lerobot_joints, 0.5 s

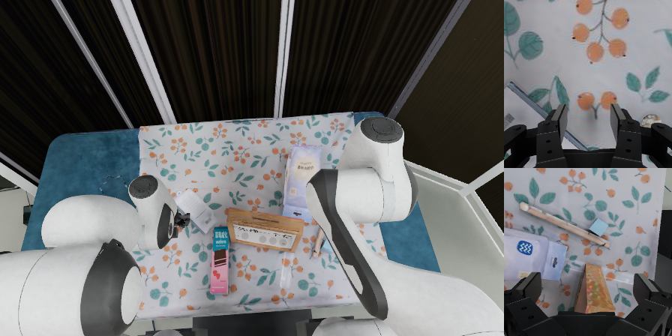R joints -1 -40 1 -154 0 112 45, 322 -250 308, -4 -1 -100, -100 1 4, 85. L joints -22 4 18 -160 -3 165 136, 379 234 61, 1 1 -100, 2 100 1, 41. Camera 44 -15 1080, 46 -2 -89, -7 -100 -1
{"right_j1.pos": -1.0, "right_j2.pos": -39.9, "right_j3.pos": 1.0, "right_j4.pos": -154.1, "right_j5.pos": 0.3, "right_j6.pos": 112.0, "right_j7.pos": 45.4, "right_grip.pos": 100, "left_j1.pos": -21.8, "left_j2.pos": 4.3, "left_j3.pos": 18.3, "left_j4.pos": -160.2, "left_j5.pos": -3.2, "left_j6.pos": 165.0, "left_j7.pos": 135.6, "left_grip.pos": 48}

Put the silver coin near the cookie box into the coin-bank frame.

{"right_j1.pos": -1.0, "right_j2.pos": -39.9, "right_j3.pos": 1.0, "right_j4.pos": -154.1, "right_j5.pos": 0.3, "right_j6.pos": 112.0, "right_j7.pos": 45.4, "right_grip.pos": 100, "left_j1.pos": -13.8, "left_j2.pos": 8.5, "left_j3.pos": 20.4, "left_j4.pos": -153.8, "left_j5.pos": -9.2, "left_j6.pos": 161.5, "left_j7.pos": 150.9, "left_grip.pos": 49}
